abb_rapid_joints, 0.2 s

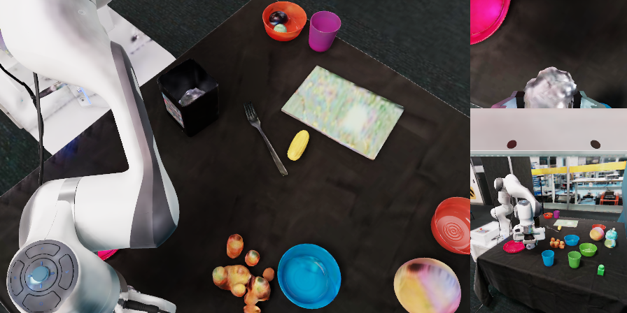R joints -7 26 -29 -98 15 121 64, 560 -348 106, -1 -1 -100, 86 50 -1, 54. Camera 749 -270 775, -31 34 -89, 74 67 0
MoveAbsJ [-7.0,25.8,-29.0,-98.2,14.6,121.3,64.4], vmax, fine, tool0;
g_MoveTo 54.4;

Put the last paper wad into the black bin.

MoveAbsJ [-6.1,23.3,-29.4,-99.5,13.7,120.5,65.0], vmax, fine, tool0;
g_MoveTo 50.1;
